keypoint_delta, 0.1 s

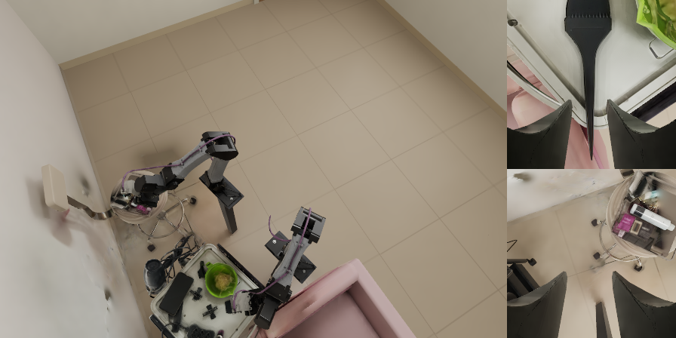R -481 1231 416, -76 64 -13, -16 1 99, 45. L -2 1279 11, -58 81 -10, -18 -1 98, 34. Camera 1342, 0 91 42, 100 0 0

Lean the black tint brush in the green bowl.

R500500500499500504501500495 L498505499501500496500499505
